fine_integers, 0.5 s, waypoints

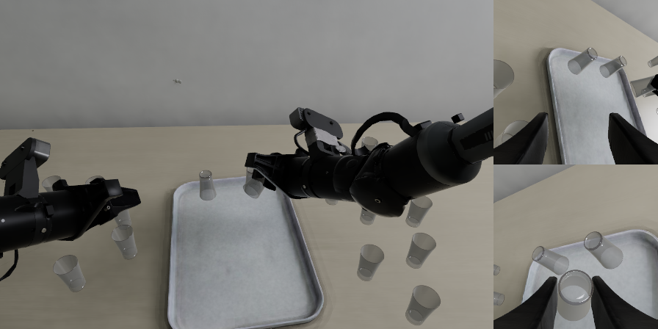R 430 -49 99, 65 55 -53, 20 -79 -57, 26. L 341 166 126, 71 -47 -53, -10 -81 58, 45. Camera 6 -21 462, 78 1 -63, 0 -100 -2
42979,-4858,9931,-22966,443,-9612,2566,34073,16569,12557,23134,1989,10036,4479

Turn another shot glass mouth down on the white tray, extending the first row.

44042,-4574,7804,-24992,-3685,-11359,2222,33602,18533,10076,25783,-1550,11774,4470
